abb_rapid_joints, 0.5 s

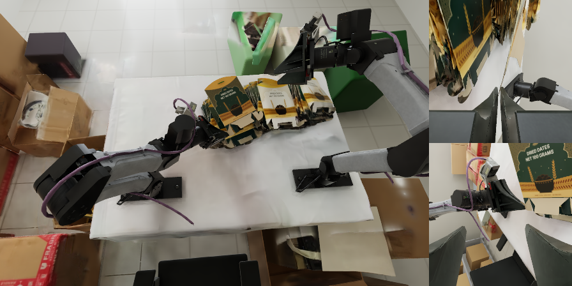R joints 10 73 70 -42 -56 32, 250 -113 288, 25 88 -40, 21 -45 -87, 70. L joints -48 58 7 31 7 -75, 158 47 101, 52 -78 -35, 1 -40 92, 2. Camera -176 132 776, 41 -7 -91, -8 -100 4
T_ROB_R: MoveAbsJ [9.9,73.3,69.9,-41.6,-55.9,31.6], vmax, fine, tool0;
T_ROB_R: g_MoveTo 70.1;
T_ROB_L: MoveAbsJ [-48.5,58.3,7.2,30.6,7.4,-75.1], vmax, fine, tool0;
T_ROB_L: g_MoveTo 2.5;

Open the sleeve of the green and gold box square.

T_ROB_R: g_MoveTo 70.3;
T_ROB_L: MoveAbsJ [-48.3,56.6,5.9,30.5,9.1,-76.3], vmax, fine, tool0;
T_ROB_L: g_MoveTo 0.0;
